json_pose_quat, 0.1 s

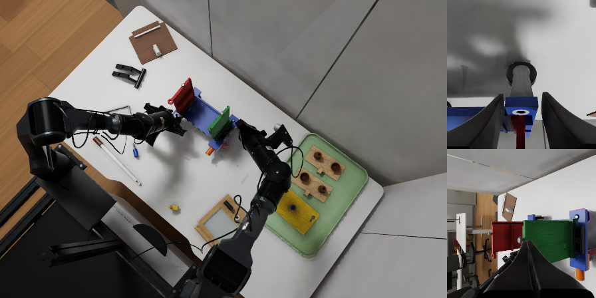R 451 -100 251, 34 78 -53, 3 -57 -82, 0. L 373 126 60, 52 3 -85, -5 100 0, 40. Camera 204 -239 1191, 16 14 -98, 64 -77 0
{"right": {"position": [0.451, -0.100, 0.251], "rotation": [0.458, -0.872, 0.066, -0.161], "gripper": 0.000}, "left": {"position": [0.373, 0.126, 0.060], "rotation": [0.272, -0.023, 0.962, 0.008], "gripper": 0.040}}

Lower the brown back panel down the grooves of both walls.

{"right": {"rotation": [0.458, -0.872, 0.066, -0.162]}, "left": {"position": [0.366, 0.126, 0.074], "rotation": [0.273, -0.026, 0.962, 0.009]}}
